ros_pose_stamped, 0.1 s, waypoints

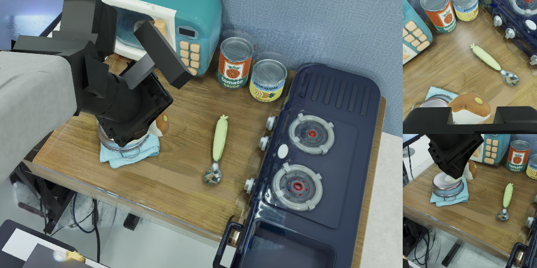R 277 49 110, 49 -21 -85, -57 -81 -12, 14. Camera 23 -163 603, 49 20 -85, 37 -93 0
pose: {position: {x: 0.2774, y: 0.0485, z: 0.1100}, orientation: {x: 0.911, y: -0.305, z: 0.277, w: 0.025}}
gripper: {position: 0.0138}

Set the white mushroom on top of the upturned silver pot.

pose: {position: {x: 0.2955, y: 0.0890, z: 0.1122}, orientation: {x: 0.922, y: -0.256, z: 0.290, w: 0.009}}
gripper: {position: 0.0111}
